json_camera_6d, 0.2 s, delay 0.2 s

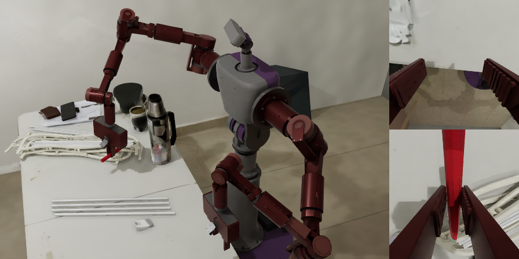R -378 107 1945, -9 80 60, -81 -40 42, 16. L 92 379 1484, 5 79 61, -47 -52 72, 66. Base. Head -20 54. Camera 1279, 0 -83 -56
{"right": {"position": [-0.378, 0.107, 1.945], "rotation": [-0.576, 0.447, -0.684, -0.813, -0.405, 0.419], "gripper": 0.016}, "left": {"position": [0.092, 0.379, 1.484], "rotation": [-0.884, 0.321, -0.341, -0.465, -0.520, 0.717], "gripper": 0.066}, "base": [0.000, 0.000, 0.000], "head": [-0.341, 0.942]}

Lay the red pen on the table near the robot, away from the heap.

{"right": {"position": [-0.201, 0.199, 1.832], "rotation": [-0.293, 0.534, -0.793, -0.954, -0.212, 0.210], "gripper": 0.000}, "left": {"position": [0.092, 0.379, 1.484], "rotation": [-0.883, 0.322, -0.341, -0.465, -0.519, 0.717], "gripper": 0.066}, "base": [0.000, 0.000, 0.002], "head": [-0.340, 0.941]}
